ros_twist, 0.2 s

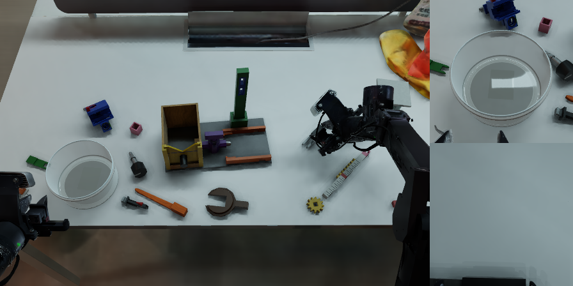R 543 -237 21, 41 50 -76, 76 -65 -1, 47. L 240 338 205, 82 5 -58, 6 -100 0, 25. Camera -4 -5 852, 51 4 -86, 6 -100 0

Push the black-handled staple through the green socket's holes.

right_twist: {linear: {x: 0.000, y: 0.000, z: 0.000}, angular: {x: -0.01, y: -0.01, z: 0.04}}
right_gripper: {position: 0.004}
left_twist: {linear: {x: 0.000, y: 0.000, z: 0.000}, angular: {x: 0.00, y: 0.00, z: 0.00}}
left_gripper: {position: 0.025}
